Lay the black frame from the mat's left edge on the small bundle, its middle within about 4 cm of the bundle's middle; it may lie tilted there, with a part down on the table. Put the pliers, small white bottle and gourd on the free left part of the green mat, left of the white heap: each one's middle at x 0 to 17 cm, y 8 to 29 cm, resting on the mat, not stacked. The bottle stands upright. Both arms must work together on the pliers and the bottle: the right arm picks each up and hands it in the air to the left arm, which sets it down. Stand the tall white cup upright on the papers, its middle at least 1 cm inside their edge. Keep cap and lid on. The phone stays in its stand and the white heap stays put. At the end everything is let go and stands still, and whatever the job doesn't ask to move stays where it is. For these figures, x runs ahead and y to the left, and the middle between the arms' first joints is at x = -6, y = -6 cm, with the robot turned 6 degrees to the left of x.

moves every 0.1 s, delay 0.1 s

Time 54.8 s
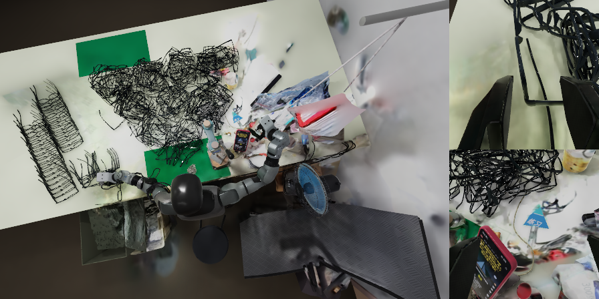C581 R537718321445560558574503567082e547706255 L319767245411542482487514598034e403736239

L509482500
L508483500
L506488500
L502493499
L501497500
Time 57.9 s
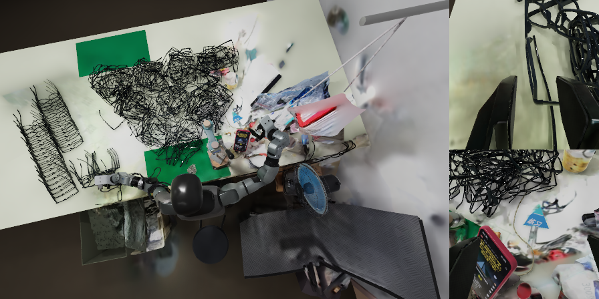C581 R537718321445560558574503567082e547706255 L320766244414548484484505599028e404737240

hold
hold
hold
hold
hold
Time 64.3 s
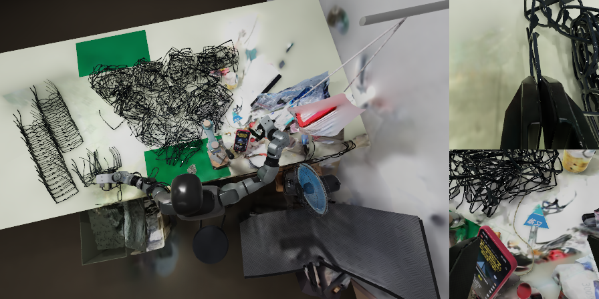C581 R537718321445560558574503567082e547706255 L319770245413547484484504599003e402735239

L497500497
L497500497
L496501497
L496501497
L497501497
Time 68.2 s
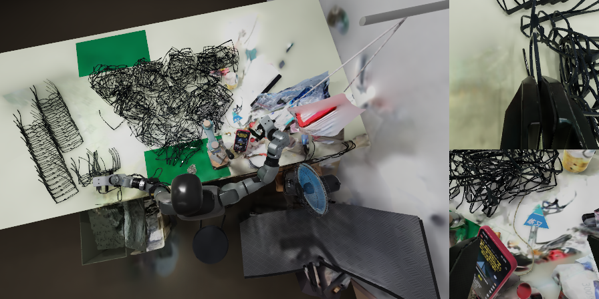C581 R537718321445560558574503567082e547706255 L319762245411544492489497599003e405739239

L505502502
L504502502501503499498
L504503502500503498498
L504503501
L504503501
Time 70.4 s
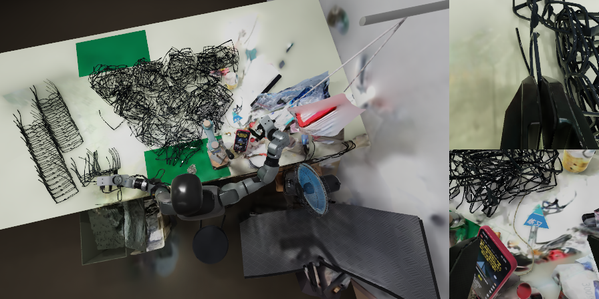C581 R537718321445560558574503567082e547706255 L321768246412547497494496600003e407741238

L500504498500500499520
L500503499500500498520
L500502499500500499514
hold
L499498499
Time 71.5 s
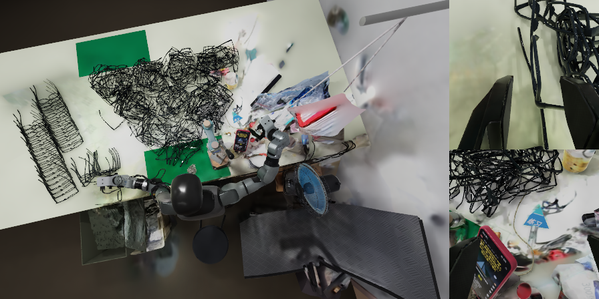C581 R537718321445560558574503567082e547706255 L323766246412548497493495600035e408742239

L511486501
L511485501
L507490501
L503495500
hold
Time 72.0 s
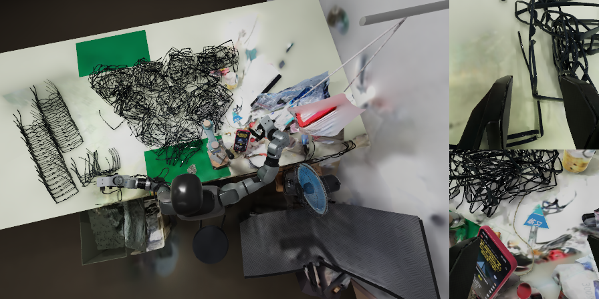C581 R537718321445560558574503567082e547706255 L326762246412548497494495600035e410743240

hold
hold
R493510509501497493464
R486519519501493486464
R488516516501494487478
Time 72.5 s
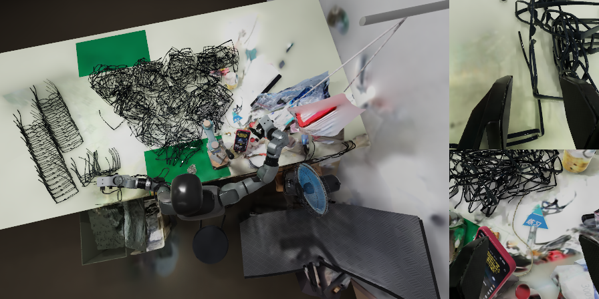C581 R536719322446561558573500568059e547706257 L326761246412548497494496600035e410743240

R488519515500494486500
R484523516499493484500
R475524519500490480500e488498517
R475526517499490478500e487497517
R473529513496490478500
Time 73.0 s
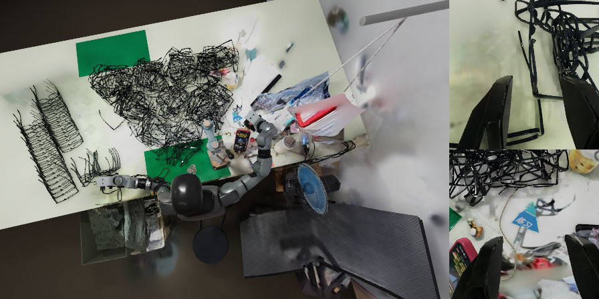C581 R527727330455572553562483576046e542707264 L327761246412548497494496600035e410743240

R472529512496491479500
R476528510496493477500
R478527510497495477500
R481525512499495477500
R484525513500495477500
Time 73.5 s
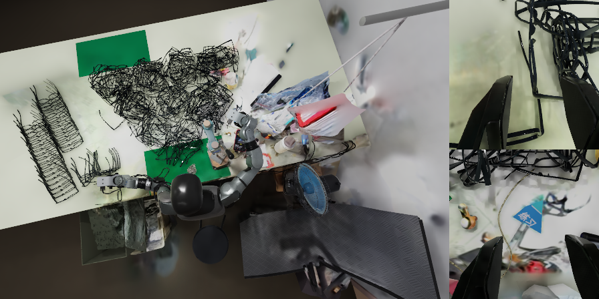C581 R514740335473586542544472585046e533709272 L327762246412548497494496600035e410743240

R490526515501494477500
R493528517501494477500
R496532515500491479500
R499534512498489480500
R500532502494487484500
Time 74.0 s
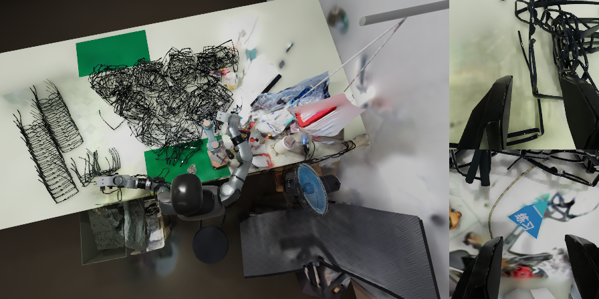C581 R508755340496592538523464590046e522712278 L327762246412548497494496600035e410743240

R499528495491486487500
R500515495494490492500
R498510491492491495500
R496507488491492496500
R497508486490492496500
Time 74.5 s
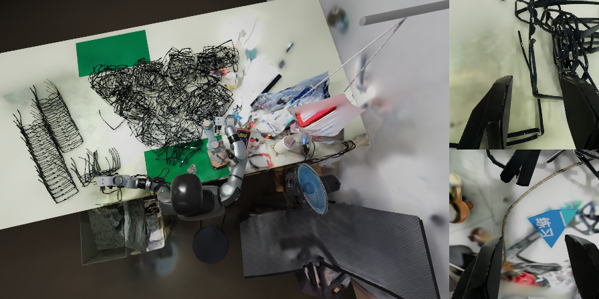C581 R508766336503597525504474597046e517715279 L327762246412548497494496600035e410743240

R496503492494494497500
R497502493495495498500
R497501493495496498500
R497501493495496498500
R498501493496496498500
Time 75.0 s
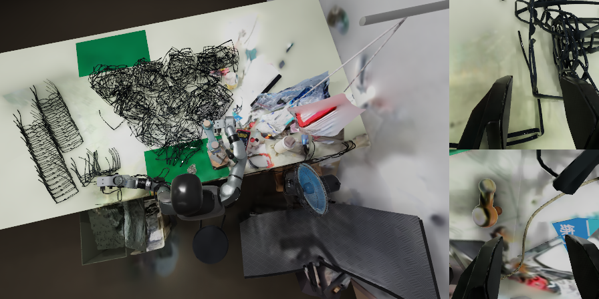C581 R508769331504599515497486599046e516715279 L327762246412548497494496600035e410743240

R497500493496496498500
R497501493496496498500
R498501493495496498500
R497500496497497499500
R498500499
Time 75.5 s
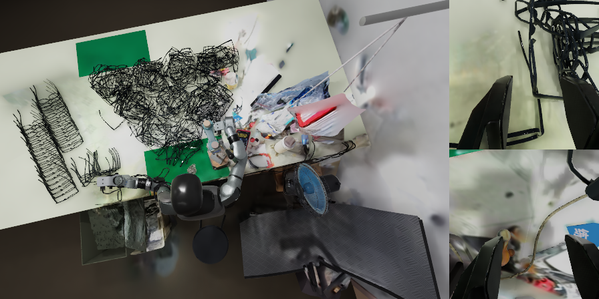C581 R508770328505600508492492599046e516715279 L327762246412548497494496600035e410743240

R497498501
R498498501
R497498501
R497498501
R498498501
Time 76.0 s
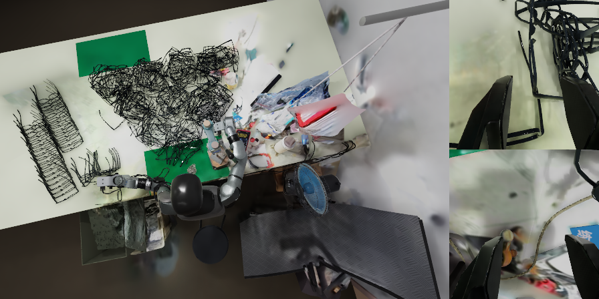C581 R508770328506600507491493599046e516716279 L327762246412548497494496600035e410743240

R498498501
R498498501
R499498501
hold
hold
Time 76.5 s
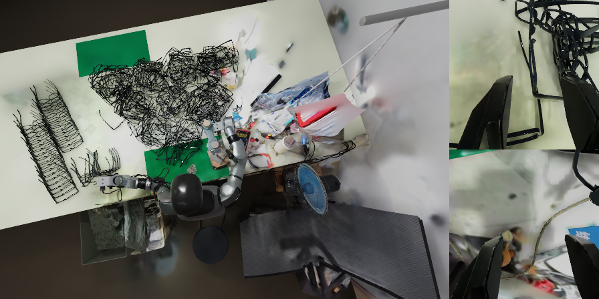C581 R507770328506600508490493599046e516716279 L327762246412548497494496600035e410743240

hold
R508506497500500493500
R514512494499499488500
R518514493499499485500
R513511494499499490500
R511509495499499492500
R511510495499499492500
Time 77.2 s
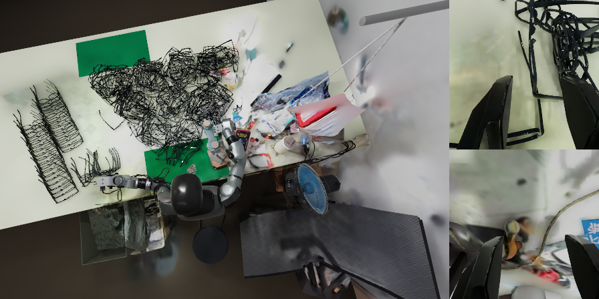C581 R511773326519598507488495599046e515717279 L327762246412548497494496600035e410743240

R512510495499500491500
R511509495499500492500
R511508496499500493500
R511508496499500493500
R510508495499500493500
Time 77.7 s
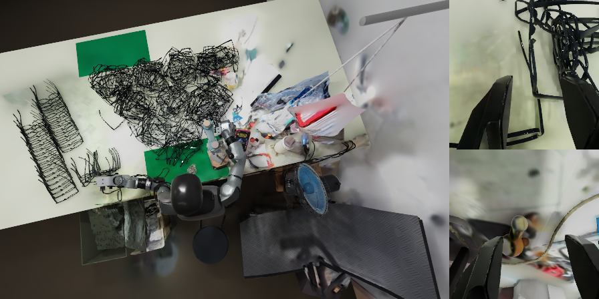C581 R514775325528596506486497599046e515718279 L327762246412548497494496600035e410743240

R510507496500501494500
R507505497500501496500e500498501
R504504498e500497501
R501503497
R502503498
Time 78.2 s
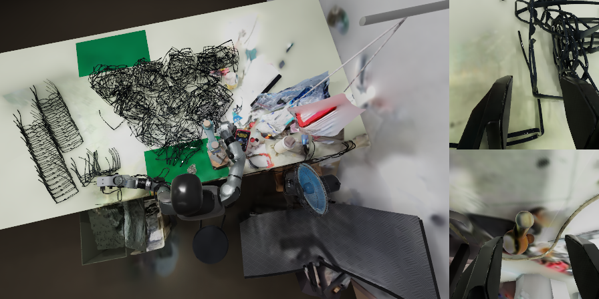C581 R516777324534594507486498599046e514718279 L327762246412548497494496600035e410743240

R502501500
R502500500
hold
hold
hold
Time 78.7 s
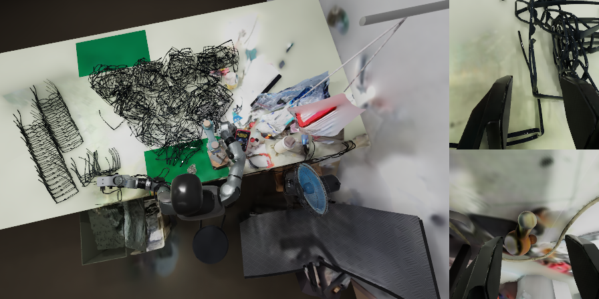C581 R517777324534594506487498599046e514719279 L327762246412548497494496600035e410743240

hold
R511507498499498494500
R519512497498497489500
R519511497498497490500
R517508498499498491500
R515507498499498492500
R513506498499499493500
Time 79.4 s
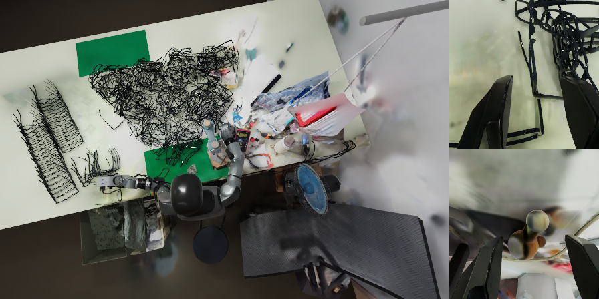C581 R521781323543590506484502599046e513721279 L327762246412548497494496600035e410743240

R511504498499499495500
R507503498499499497460
R504502498499499498460
R504502498499500498468
R504502499500500498470
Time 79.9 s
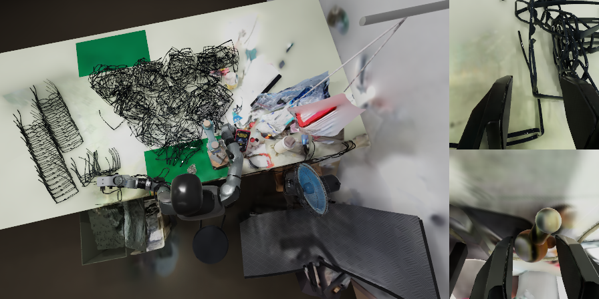C581 R523782322546589506483503598031e511722278 L327762246412548497494496600035e410743240

R504502499500500498470
R502502498499499499470
R495491499
R487481501
R488482502
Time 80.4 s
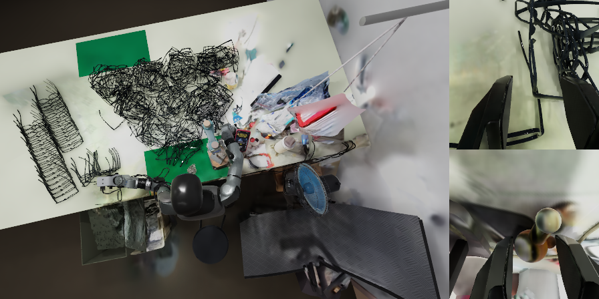C581 R524781322547588505482504598031e512721278 L327762246412548497494496600035e410743240

R493489504
R498495502
R499496503
R498496503
R498496503
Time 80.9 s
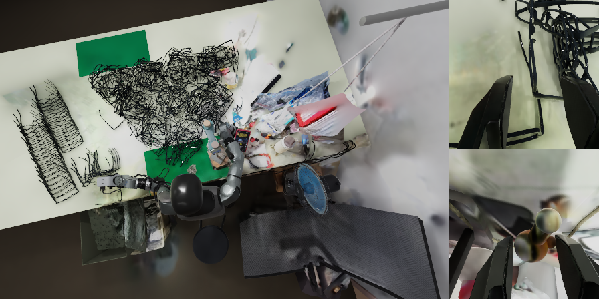C581 R522778322548588504482505598031e512720279 L327762246412548497494496600035e410743240

R498497503
R499498502
hold
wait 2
R491494509501496507490
R482488516502492514490
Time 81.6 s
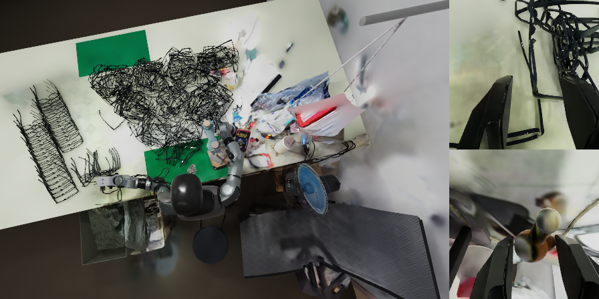C581 R521777323547588506481504598030e512719279 L327762246412548497494496600035e410743240

R475483520503489520490
R471481519503488521490
R469478518504487521490
R469476517505486521490
R473472515506485520490
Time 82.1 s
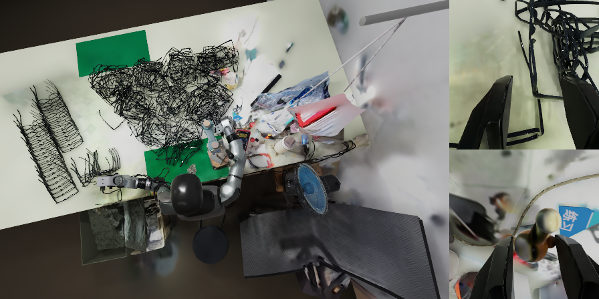C581 R512768332523596517467491594030e515713280 L327762246412548497494496600035e410743240

R473469513506484520490
R477467509506483519490
R481466506506482518490
R488467502507481516490
R489468498508479515490
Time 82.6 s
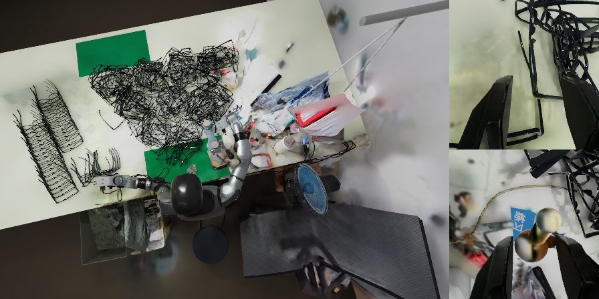C581 R506754337494596528451473583030e522706279 L327762246412548497494496600035e410743240

R491472494509479514490
R489476490509478514490
R489481485508478513490
R488482482508478513490
R486484476508478513490
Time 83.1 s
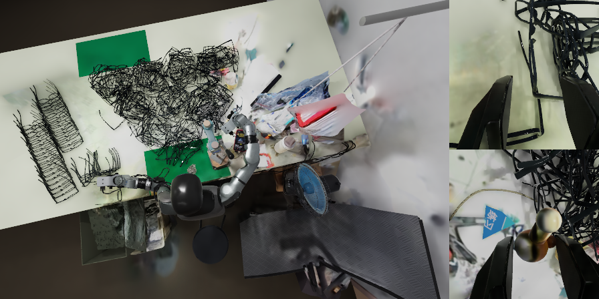C581 R506743335470589535435454561030e530703274 L327762246412548497494496600035e410743240

R485485472507477513490
R484488465506476512490
R484490461504475511490
R486498458502477506490
R486504457500478502490
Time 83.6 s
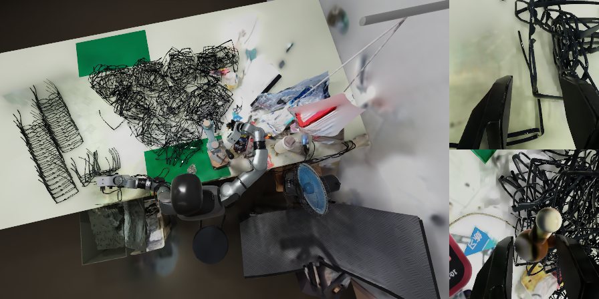C581 R503739320447581527425441532030e539701267 L327762246412548497494496600035e410743240

R490507465499483500490
R492512468499485498490
R496517468499486495490
R498519469500487494490
R498519469502487495490
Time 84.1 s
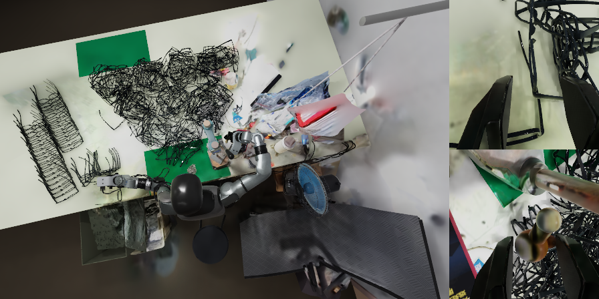C581 R502746306449585513417447515030e543700262 L327762246412548497494496600035e410743240

R499521469504486496490
R499519472505487497490
R496516471505484500490
R494512471504484502490
R494510473503485503490
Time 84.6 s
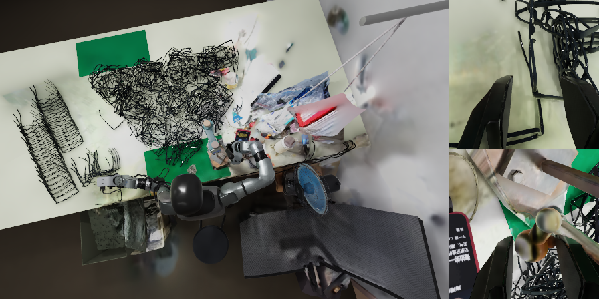C581 R502755291452587506413452492030e546698256 L327762246412548497494496600035e410743240

R493507478501488503490
R494506481499491503490
R494505484498493502490
R496504486497494502490
R496503488498496502490
